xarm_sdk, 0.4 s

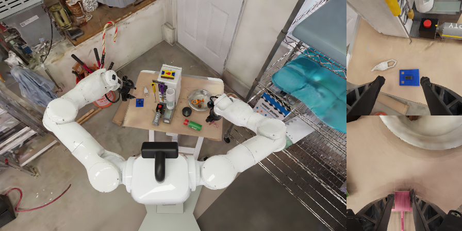R 426 -284 22, 14 12 -98, 63 -78 0, 21. L 523 209 171, 26 -38 -89, -96 -3 -27, 58. Camera -152 -43 1199, 45 0 -89, 2 -100 0
right.set_servo_cartesian([426.1, -283.8, 22.2, -179.7, -10.8, 39.0])
right.set_gripper_position(218)
left.set_servo_cartesian([522.6, 209.2, 170.9, -162.9, -21.9, -94.7])
left.set_gripper_position(597)

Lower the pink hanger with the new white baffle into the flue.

right.set_servo_cartesian([428.8, -268.5, 28.2, -180.6, -10.7, 83.5])
right.set_gripper_position(0)
left.set_servo_cartesian([575.2, 189.3, 110.9, -159.4, 4.3, -131.2])
left.set_gripper_position(496)
